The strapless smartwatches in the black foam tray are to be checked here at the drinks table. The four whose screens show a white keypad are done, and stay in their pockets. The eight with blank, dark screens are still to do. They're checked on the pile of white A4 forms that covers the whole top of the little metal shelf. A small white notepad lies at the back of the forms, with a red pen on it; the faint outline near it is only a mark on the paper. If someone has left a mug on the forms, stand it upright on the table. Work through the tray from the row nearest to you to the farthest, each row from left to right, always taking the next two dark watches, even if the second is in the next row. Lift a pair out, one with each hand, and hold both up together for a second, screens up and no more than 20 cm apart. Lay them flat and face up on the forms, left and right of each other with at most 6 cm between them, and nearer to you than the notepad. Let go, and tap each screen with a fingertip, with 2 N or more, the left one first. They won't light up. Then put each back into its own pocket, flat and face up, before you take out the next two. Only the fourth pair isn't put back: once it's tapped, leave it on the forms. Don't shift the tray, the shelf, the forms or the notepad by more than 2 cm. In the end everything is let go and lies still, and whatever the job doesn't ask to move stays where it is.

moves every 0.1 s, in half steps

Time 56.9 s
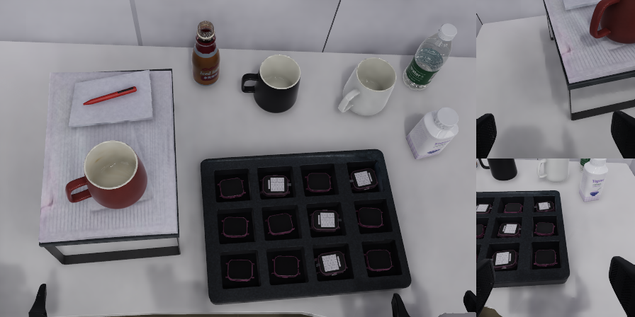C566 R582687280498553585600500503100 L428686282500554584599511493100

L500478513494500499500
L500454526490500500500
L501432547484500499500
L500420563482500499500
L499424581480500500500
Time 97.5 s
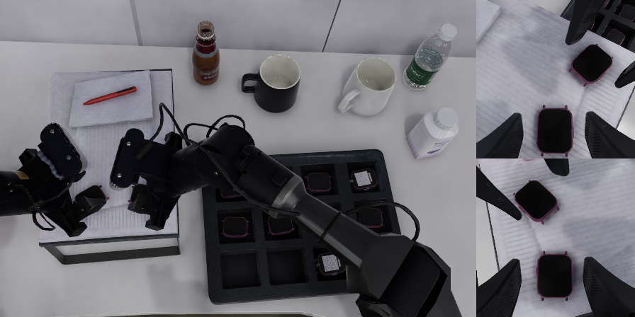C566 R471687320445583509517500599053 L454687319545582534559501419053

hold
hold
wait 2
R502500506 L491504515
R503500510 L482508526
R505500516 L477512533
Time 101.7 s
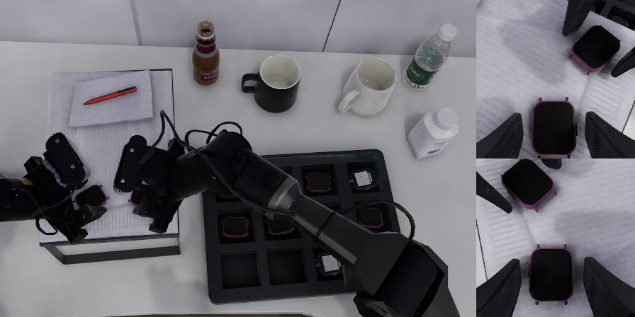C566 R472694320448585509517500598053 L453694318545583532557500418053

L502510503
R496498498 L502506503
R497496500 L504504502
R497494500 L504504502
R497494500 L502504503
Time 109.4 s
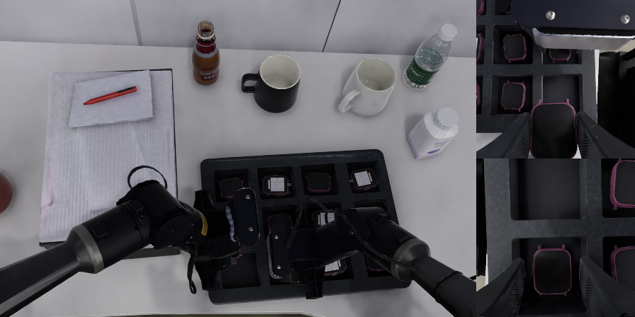C566 R531722300463593498494500600047 L508699299542591505509501400038

R497438500 L501524489
R499430498 L504526489
R517434499 L508532491500498503490
R537442499 L511538491
R554456501 L517548492
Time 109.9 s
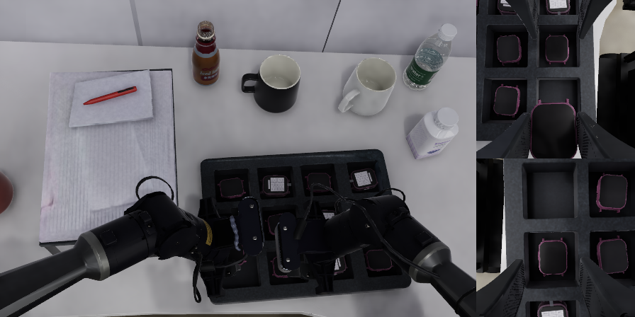C566 R534710300463593498494500600047 L510703297542590506510502400038

R561466504502498496500 L522554493499500506490
R562476505502496493500 L529558495498500507490
R563484507504496492500 L533562497498502507490
R565490508504496489500 L522564499
R566496507504496489500 L511562501
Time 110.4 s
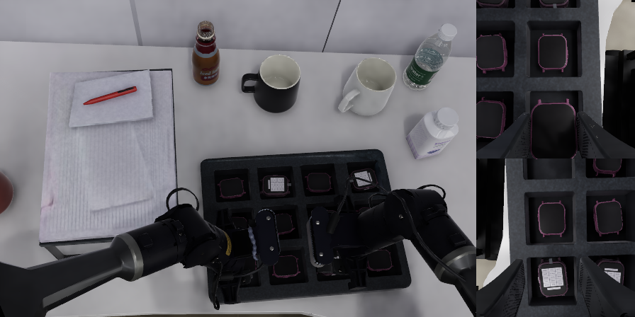C566 R547708301467594498494500600047 L516714297539592505509502400038

R566502507503496488500 L503558500
R562504505503496488500 L498554497
R544502501503496490500 L496540495
R539504498501496492500 L496530495
R536506498501496492500 L495526496
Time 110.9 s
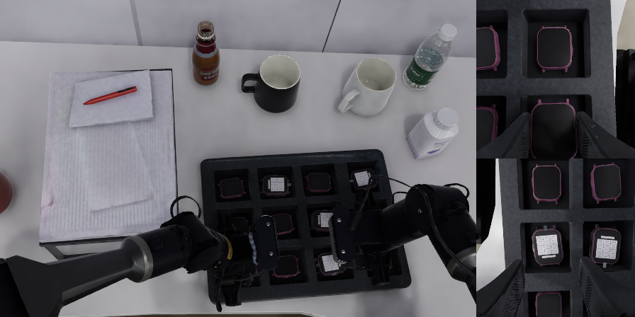C566 R556709303472596500494499600047 L516722297540592506509503400038

R535508496500496493500 L495526496
R528506494500498493500 L494522495
R524504495498498494500 L494520495
R524504495498498494500 L492518496
R524506495498496494500 L492518496
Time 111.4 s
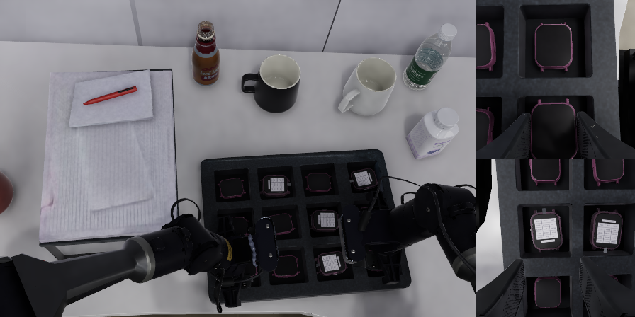C566 R561710304475597500494498600047 L516724297540592506508503400038

R524506495498496494500 L492518496
R522506493498498494500 L492518496
R517506492 L493516498
R511506491 L493514498
R507504492 L492512496
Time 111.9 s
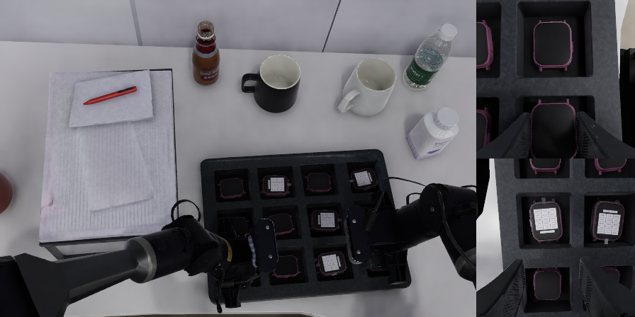C566 R563710304476597500494498600047 L516725297540592506508503400038

R505502494 L492510496
R505502494 L493510498
R505502494 L495510496
R505502494 L496506498
R504502495 L497504500
hold
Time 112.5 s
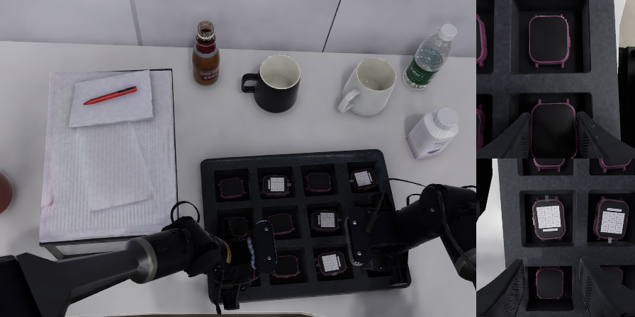C566 R564710303477597499493499600047 L516726296539592505508502400038

hold
hold
hold
R503500500500500500493 L500500500500498500514
R506500501500500500493 L500500500500498500509
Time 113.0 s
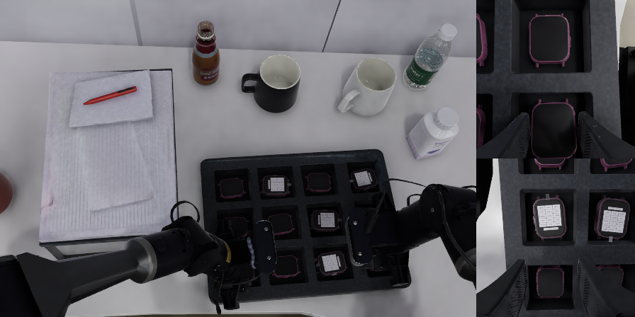C566 R564710303477597499493499600042 L516726296539592505508502400044

R511500501 L500496500500498500505
R511502501 L499492498
R514502502502500499500 L499482498
R514502502 L499474498
R517502502 L499458498
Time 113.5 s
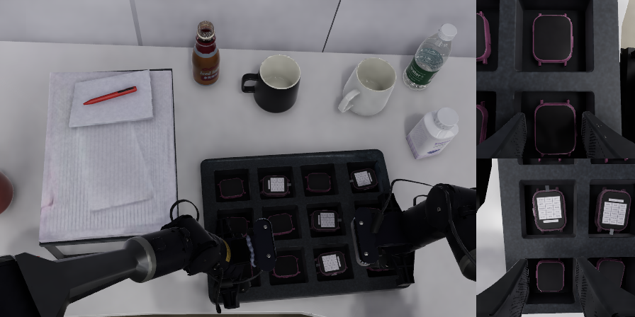C566 R567711303478597499493499600040 L515725297539592505510501401047

R517502502 L502446499
R517502502 L502434499
R518502501502500499500 L500426497
R518504501 L497434512501504502500
R518504501 L494446528502504503500
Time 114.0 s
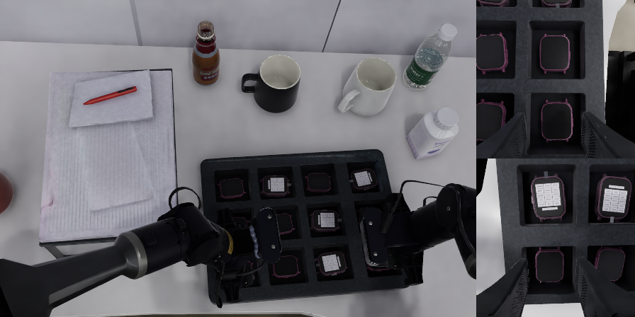C566 R571711304478598500493498600040 L516714298539592504510501400047

R517504502 L490464546502506506500
R516504501 L488478563502506506500
R514506499 L487496568502506509500
R514508499 L488506563500506507500
R510508500 L490508543499506506500
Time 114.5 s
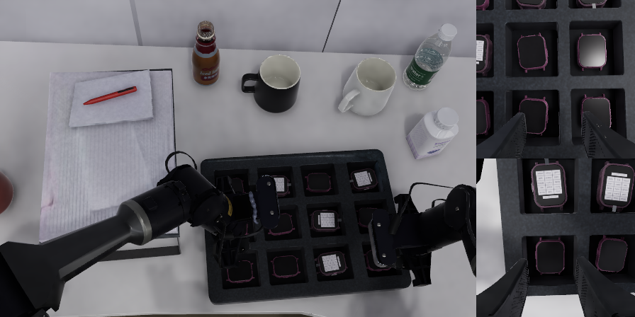C566 R574712303478598501493498600040 L514712311536593505507503400047

R507508500497498500500 L493510533498504504500
R506510501 L495510526
R506510501 L497510525500504503500
R504508502 L498506517
R502512503 L499508508
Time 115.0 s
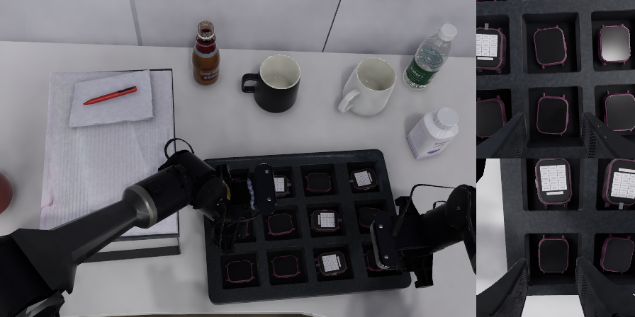C566 R575713303478598499492500600040 L513715316534594504506502400047

R504516505 L500510503
R502520506 L500512500
R502520509 L500514500
R502520509 L500516500
R502520509 L500518500
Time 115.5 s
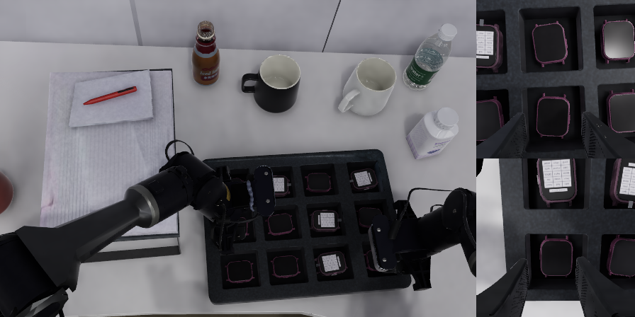C566 R575717302478598498492500600040 L513717316534594504505502400047

R502514509 L500512500
R500508510 L500506500
R500504510
R500504510
R500502510
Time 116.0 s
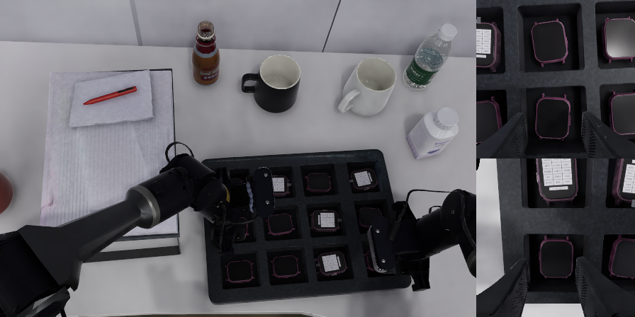C566 R575718302479598498492500600040 L513719316534594504505502400047

R500502510
R500502507
R499500506
hold
hold
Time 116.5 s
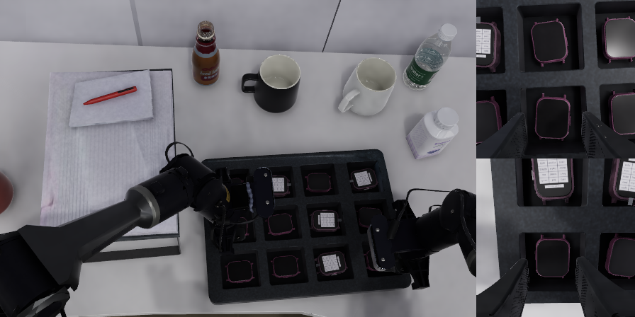C566 R575718303479598499492499600040 L513719316534594504505502400047

hold
R498512501500502503500 L501512502497500500493
R497524500 L501524504497500500493
R497524500 L501522504
R500524500 L501524502
R500522500 L500520500
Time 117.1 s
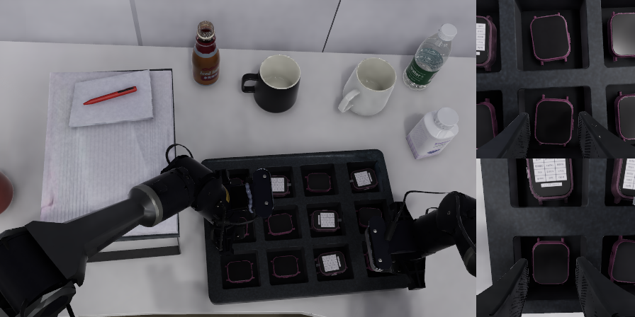C566 R575722304478598499493499600040 L513723316534594502505501400041

R499518498 L500518500
R499518498 L500516500
R499518498 L501516502
R498514497 L501512502
R499512496 L500512500
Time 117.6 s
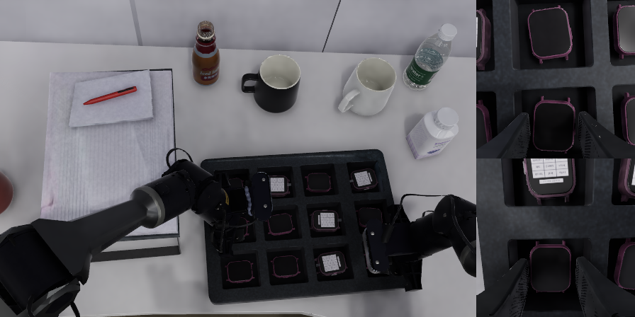C566 R575725304478598499493499600040 L513726316534594502505501400041

R499512498 L500512500
R499512498 L500510500
R499510498 L500510500
R499506498 L500506500
R499504498 L500504500
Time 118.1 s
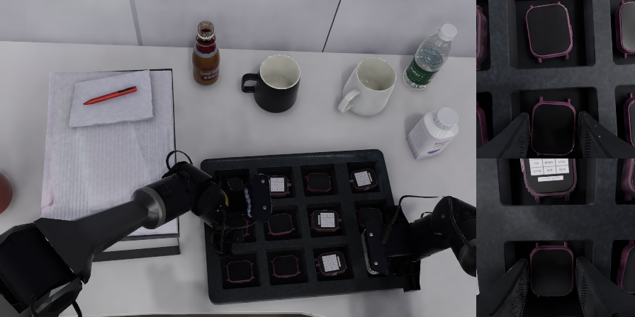C566 R575727304478598499493499600040 L513727316535594502505501400041

R499502496
R499502496
R499502496
hold
hold
hold
L500504500
L500504500
L500504500
L500504500
L500504500
L500504500
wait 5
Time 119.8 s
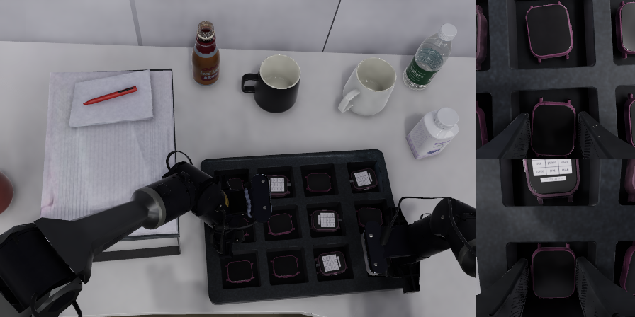C566 R575727303478597499493499600040 L513727316535594502505501400041

R500498500498500501488 L500502500500500500487
R500498500498500501488 L500502500500500500487
R500500500498500501490 L500500500500500500490
R498500501498500501491 L500500500500500500490
R497494500498500501491 L500496500500500500490
R497488500 L500490500
R497480500 L500482500
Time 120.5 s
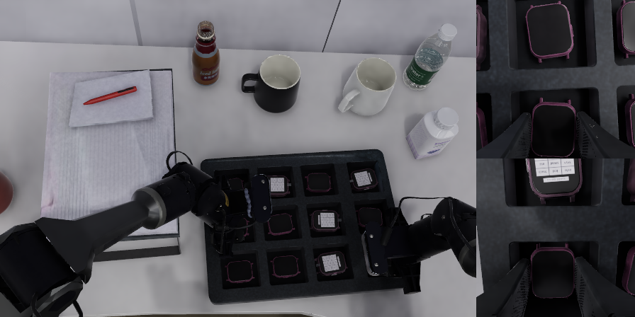C566 R575727303477597498492500600038 L513728316535594503505501400038

R500472503 L500474500
R501462504 L500460500
R501456504 L499448498
R502446503 L499432498
R504440502 L500418497
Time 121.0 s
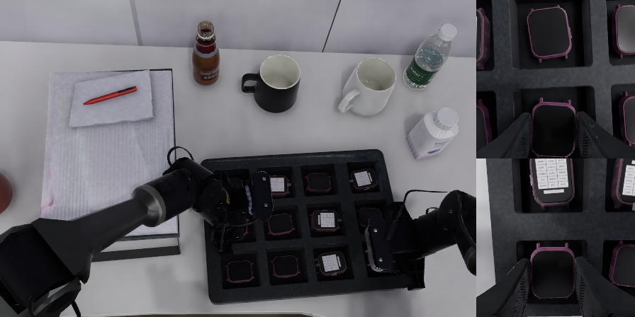C566 R574720303475597498493500600038 L513724316533594501505500400038

R486442505503502500490 L497406500502496496490
R469448509502504503490 L490400500502492493490
R447456516502506506490 L480398500501486492490
R429458519502508509490 L474398500503484490490
R444468515502508509490 L478420501502486493490
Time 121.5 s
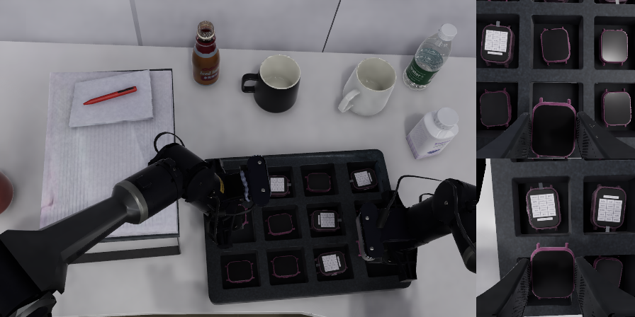C566 R566711305473596499495500600038 L511710317537593504511500401038

R438468515502508509490 L476426501502486493490
R431466515502508509490 L467426500502484493490
R429466516502508509490 L464428500502484493490
R426464519500510510490 L459430499502482493490
R422464520499510508490 L454436495502480496490
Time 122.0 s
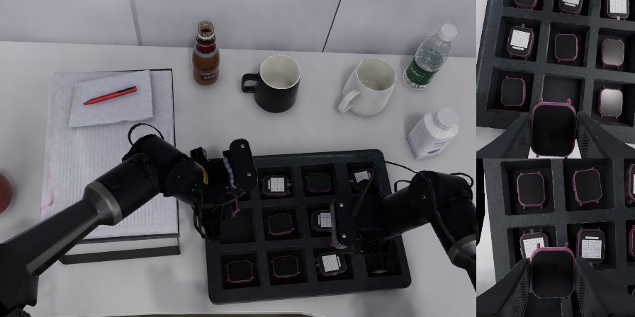C566 R553706308468595501499499600038 L506700318540591510522501403038

R417464521499510508490 L450438493502480496490
R416464519499510508490 L442442494502478496490
R415462520502510509490 L440444494502478496490
R413462521502512509490 L437446493502478496490
R437470516502510506490 L454458493500484497490
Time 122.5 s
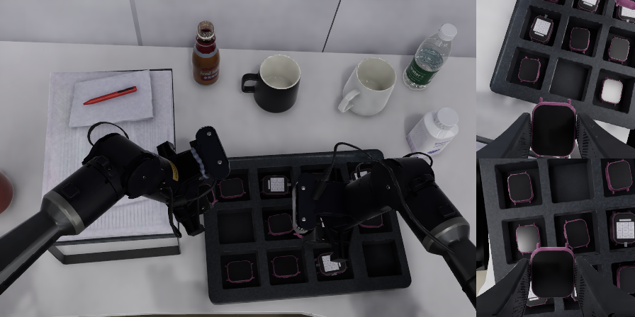C566 R537700310464593500504502600038 L496692319540590517536501407038

R435470517502510506490 L450460493500484497490
R427468520503510508490 L443462491500482497490
R416462522505510506490 L433458491502478496490
R437470520505510506490 L448464492502484496490
R437470520506510505490 L447466490503484498490
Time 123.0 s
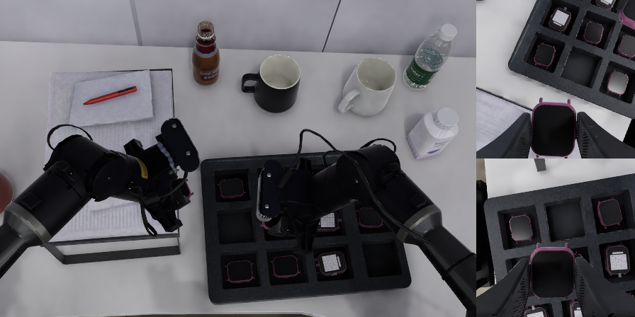C566 R524695312461592500508503600038 L487688319540589522547501412038

R432468520506510505490 L440468488503482498490
R417462521508512507490 L430466488502478496490
R439470519508510507490 L446470489500482497490
R436470519506510508490 L447472487502482496490
R429466519506510508490 L443472485502482496490
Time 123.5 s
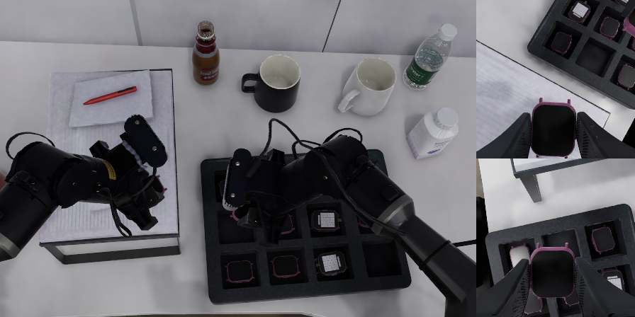C566 R511690314459591503513503599038 L476685319538588528558501418038

R416460522507512510490 L433472486504478495490
R412456520509512511490 L432470487504476495490
R418460518509512511490 L439472484504478495490
R427462516509510511490 L448476482504482495490
R444470515507508510490 L461478482504486495490
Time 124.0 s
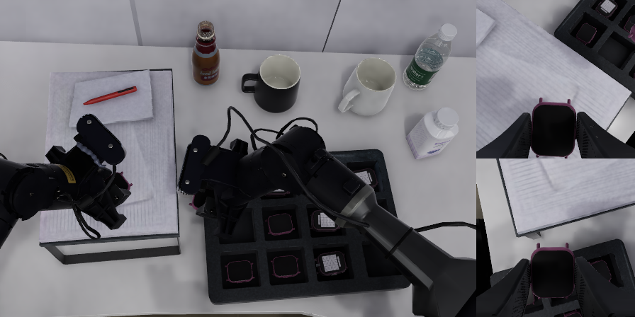C566 R496685316455589507519502598038 L464683319534587536569502428038

R453472514507508510490 L469480483504488495490
R460474513507506510490 L475480484502490496490
R461474512507506510490 L478480484502492496490
R466474511506506508490 L482480486502494496490
R470476510506506508490 L483482485502494496490
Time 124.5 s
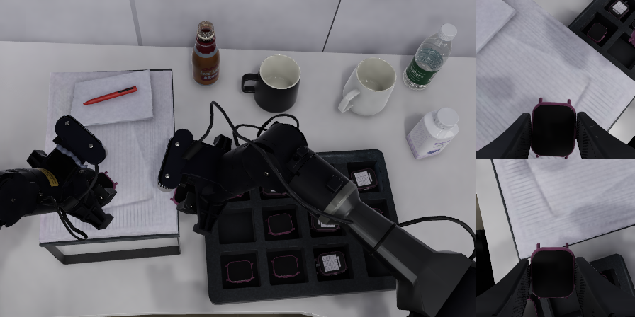C566 R489683316452588508522503598038 L459682318533586539574502433038

R473478511508504507490 L486482485502496496490
R475478510508504507490 L488482484502496496490
R475478510508504507490 L488482484502496496490
R477478510508504507490 L491482485
R483480508508504507490 L493484485
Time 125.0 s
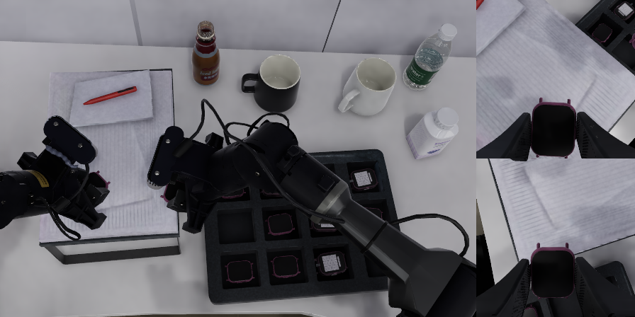C566 R486682317451587509523503597038 L456682318533585540576501436038

R486482508506502505490 L496484485
R489484509506502505490 L499484486
R490484507506502505490 L501484484
R492484506506502505490 L501484484
R492484506506502505490 L501484484
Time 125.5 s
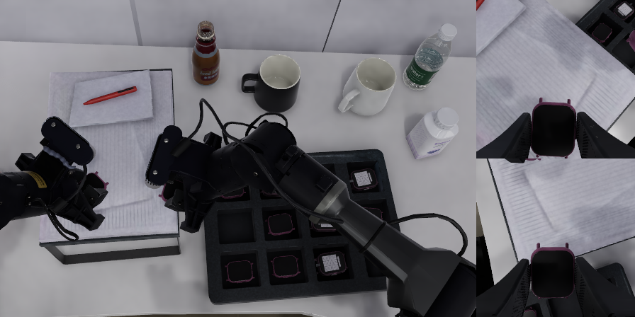C566 R485681317451587510523502597038 L456681317533585540576501435038

R492486506506502505490 L501488489
R494488505 L501490494
R497490502 L502494499
R500492500 L501494502
R502494499 L501494502
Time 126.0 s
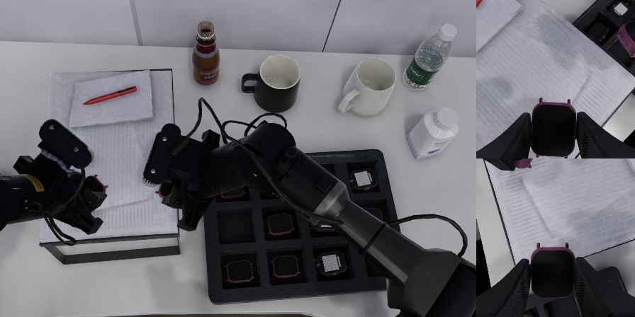C566 R485680318449585512524500597038 L456680316534585540576501435038

R500496500 L501496502
hold
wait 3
R484508502499496498490 L495508504503508500490
R466514506498490497490 L491518505503516500490
R455526507498486494490 L488530507503524500490
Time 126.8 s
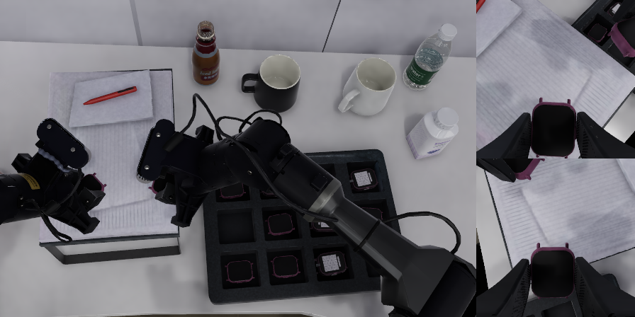C566 R481679319448584513523499597038 L455680317536584540573501432038

R454540503497484492490 L488538507502526499490
R469536496497488492490 L492532506500518500490
R475534497497488492490 L494534505500516500490
R479532496495490494490 L494536505497512500490
R479532496495490494490 L492536506497512500490
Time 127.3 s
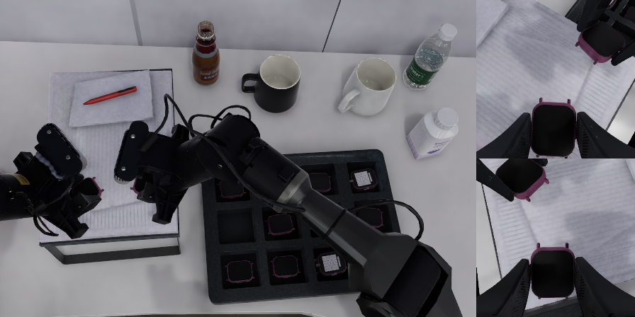C566 R474684321449586510517499599038 L454685317542583536564502423038

R488534494495492494490 L495536506498508501490
R495532491496494495490 L496532505
R500530490495496496490 L498532504
R501530492496496498490 L496530505
R500530493 L496530505
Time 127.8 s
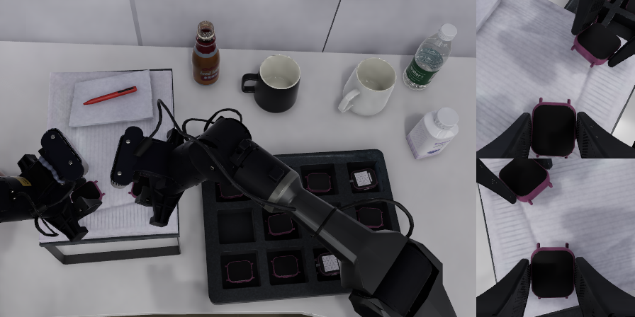C566 R473689321451587508515499599038 L453689317542583535561502421038

R500530493 L498530504
R501520494 L498524504
R501514494 L498520504
R501510494 L497516502
R501510494 L498514501
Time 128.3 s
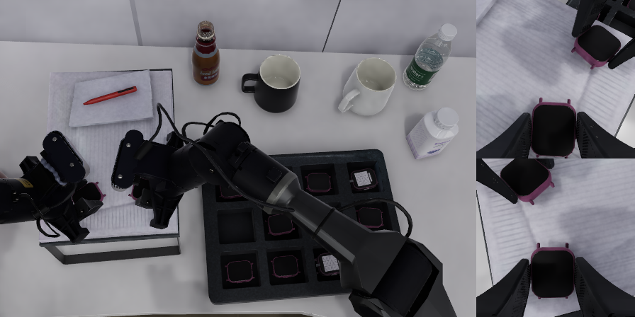C566 R473691321451587508514499599038 L453691318542583535561502421038

R502510493 L498514501
R502508496 L497514502
R502504499 L497510502
L498506501
hold
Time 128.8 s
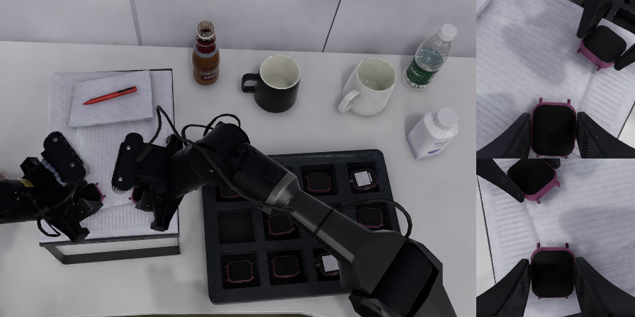C566 R473692320451587507513500599038 L453692318542584535562502421038

hold
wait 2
R496500501500500500517 L504498502499500498517
R490500500500500500517 L506496505500502497517
R490490500500500503511 L506482505502504499511
R494484502499500506500 L505468504
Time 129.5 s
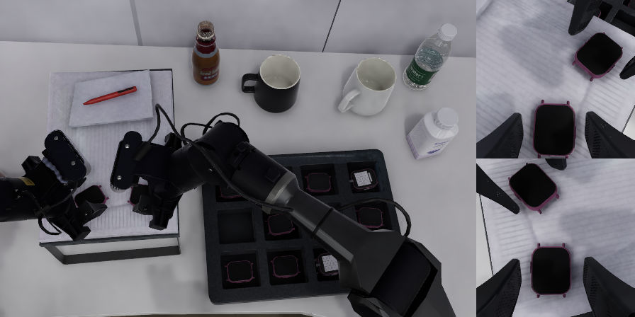C566 R472691320450586507513500599054 L454691319543583535561501421053

R497482500 L501464504502506499500
R499480498499500506500 L497470502499508498500
R498478501502500506500 L489482511499508498500
R501478504502500506500 L485492519500508500500
R501482512502500506500 L483504523500508500500
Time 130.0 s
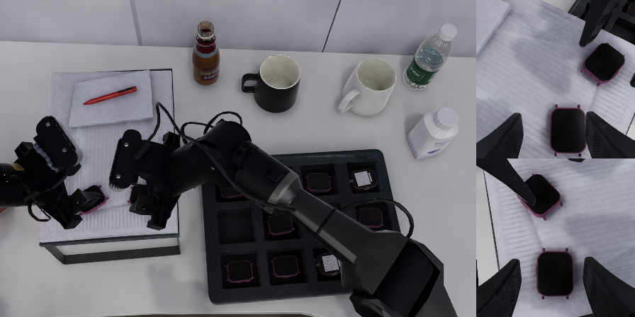C566 R471688319447585506513501599054 L451688322545583534559502419053

R503484520502502506500 L483512523500506500500
R504486528 L489522516
R503488530 L495528509
R503494530 L495532504
R504506528 L494536499
